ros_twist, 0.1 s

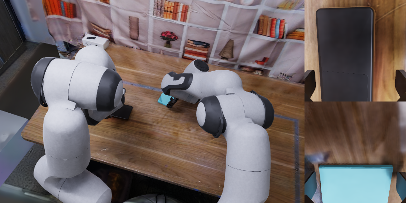R 638 80 15, 7 33 -94, -98 21 0, 85. L 471 336 70, 25 -3 -97, -97 -2 -25, 85. Camera -228 -53 1157, 58 16 -80, 28 -96 1

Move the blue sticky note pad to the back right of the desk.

right_twist: {linear: {x: 0.000, y: 0.000, z: 0.000}, angular: {x: 0.00, y: 0.00, z: 0.00}}
right_gripper: {position: 0.085}
left_twist: {linear: {x: -0.002, y: -0.006, z: -0.050}, angular: {x: 0.00, y: 0.00, z: 0.00}}
left_gripper: {position: 0.085}
